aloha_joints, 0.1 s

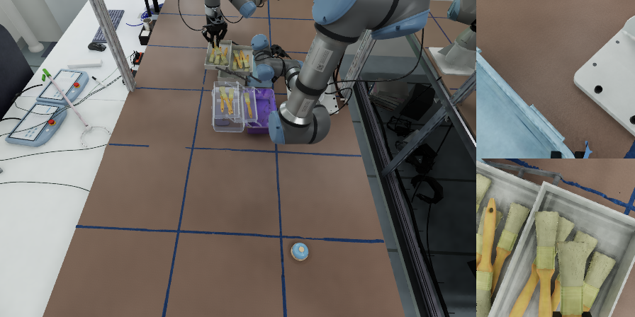R joints 45 -50 95 -100 118 -57, 527 -184 167, 0 -1 -100, 93 37 0, 21. L joints -17 -133 -88 -111 -121 51, 208 -54 56, -32 -30 -90, -69 72 0, 16. Camera 380 1118 1009, 0 -56 -83, -100 -3 2
[-0.290, -2.315, -1.537, -1.939, -2.115, 0.898, 0.18, 0.781, -0.881, 1.661, -1.737, 2.051, -0.989, 0.24]

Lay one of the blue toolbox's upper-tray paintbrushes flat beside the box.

[-0.290, -2.315, -1.537, -1.939, -2.115, 0.898, 0.00, 0.790, -0.885, 1.676, -1.746, 2.057, -0.997, 0.00]
